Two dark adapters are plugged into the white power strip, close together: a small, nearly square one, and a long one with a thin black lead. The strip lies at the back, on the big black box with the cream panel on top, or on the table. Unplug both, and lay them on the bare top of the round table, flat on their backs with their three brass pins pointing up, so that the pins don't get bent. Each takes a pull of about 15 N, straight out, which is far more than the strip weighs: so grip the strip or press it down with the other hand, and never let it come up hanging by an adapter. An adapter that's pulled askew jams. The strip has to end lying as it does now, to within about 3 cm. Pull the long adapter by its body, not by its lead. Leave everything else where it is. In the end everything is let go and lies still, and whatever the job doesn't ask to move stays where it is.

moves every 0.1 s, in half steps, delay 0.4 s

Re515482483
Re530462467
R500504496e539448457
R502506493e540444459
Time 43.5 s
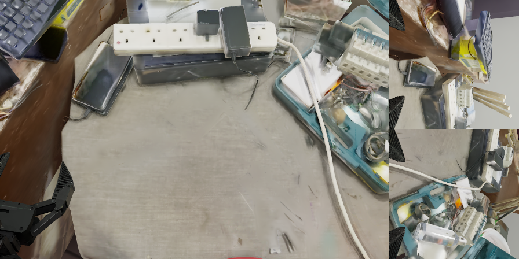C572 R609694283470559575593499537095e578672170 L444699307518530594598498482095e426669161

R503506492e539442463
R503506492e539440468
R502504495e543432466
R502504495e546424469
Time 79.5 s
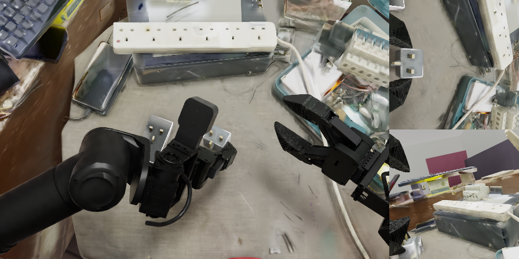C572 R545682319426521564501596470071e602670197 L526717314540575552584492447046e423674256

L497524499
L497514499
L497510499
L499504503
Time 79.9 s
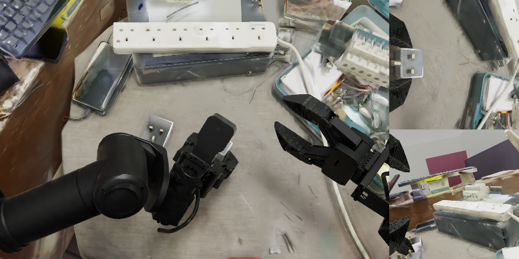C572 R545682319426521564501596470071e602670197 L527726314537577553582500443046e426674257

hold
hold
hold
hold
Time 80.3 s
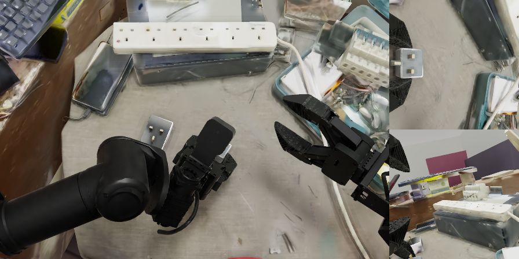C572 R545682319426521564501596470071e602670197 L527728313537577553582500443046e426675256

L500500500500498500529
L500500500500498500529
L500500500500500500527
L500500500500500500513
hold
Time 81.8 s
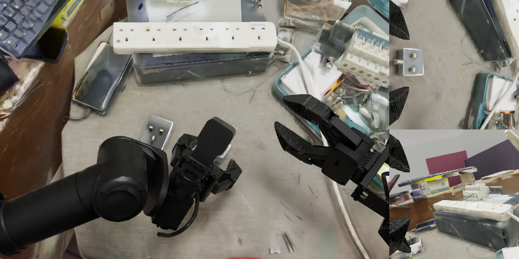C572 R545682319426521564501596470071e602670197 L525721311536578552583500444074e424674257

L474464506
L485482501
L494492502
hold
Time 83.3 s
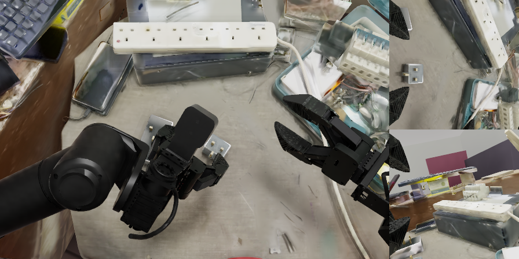C572 R545682319426521564501596470071e602670197 L517705310536577553583500444074e419670258

done
